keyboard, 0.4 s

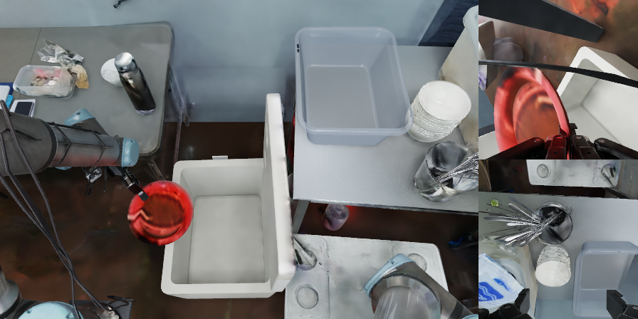R 474 510 349, 4 87 48, -100 1 5, 88. L -354 1018 407, 46 75 -47, -41 65 64, 4. Camera 1728, -4 89 46, 100 5 0

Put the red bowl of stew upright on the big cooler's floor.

L> d18 f15 s6 i1 e4 x4
